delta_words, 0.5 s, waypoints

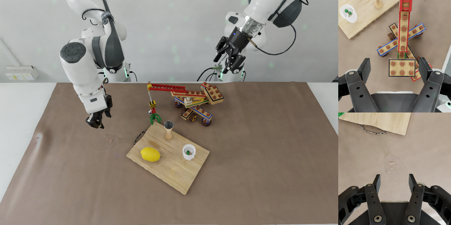R -261 678 450, 0 100 0, -34 0 -94, 56. L 218 555 647, -38 92 -13, -34 0 94, 74. Camera 897, 0 81 59, 100 -1 0

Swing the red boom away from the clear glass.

R right 0 tipaway 0 open 1 L left 1 down 1 near 2 tipaway 0 open 1
